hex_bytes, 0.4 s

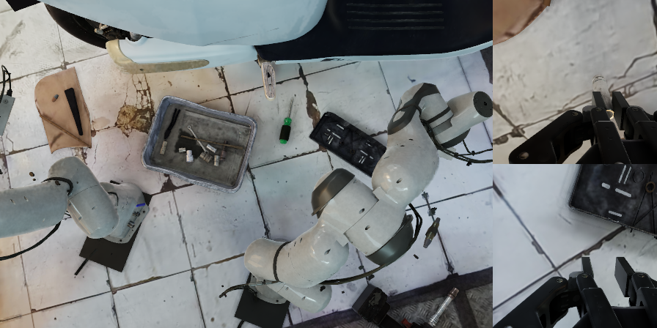R 505 1203 283, -18 98 3, -94 -18 28, 30. L -932 1233 342, -23 97 6, -24 0 -97, 16. Camera 1338, -3 99 14, 100 3 0

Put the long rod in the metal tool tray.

800800800800800800A718057FF7FE800800800FFF
